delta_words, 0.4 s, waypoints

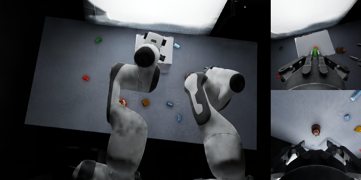R 305 1172 340, -20 91 37, -88 0 -48, 85. L 77 1091 415, 14 91 39, 93 1 -36, 16. Camera 1308, 0 98 21, 100 0 0

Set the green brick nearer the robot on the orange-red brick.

R right 0 close 1 L right 7 down 3 away 12 tipaway 1 tipright 1 close 15
